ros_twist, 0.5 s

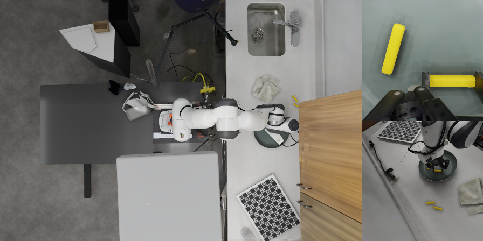R 634 -37 21, -1 0 -100, -69 73 1, 52. Camera -26 -46 2010, 1 2 -100, 100 -1 1

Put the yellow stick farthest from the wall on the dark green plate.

twist: {linear: {x: 0.000, y: -0.001, z: 0.000}, angular: {x: 0.00, y: 0.00, z: 0.00}}
gripper: {position: 0.011}
